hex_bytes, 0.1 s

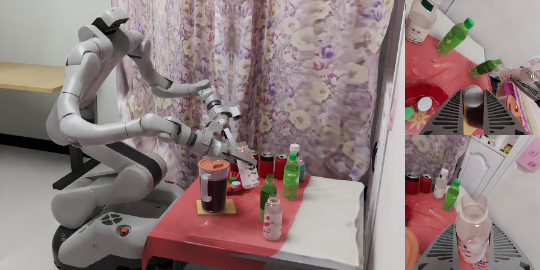R 170 679 1549, 86 48 20, 44 -45 -78, 74. L 147 733 1811, 34 55 -76, -25 -73 -64, 44. Camera 930, 0 34 94, 100 0 0

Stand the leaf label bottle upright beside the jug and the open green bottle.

6B57C68AF8BF7D295EA0E6F87628338DA78F967C52
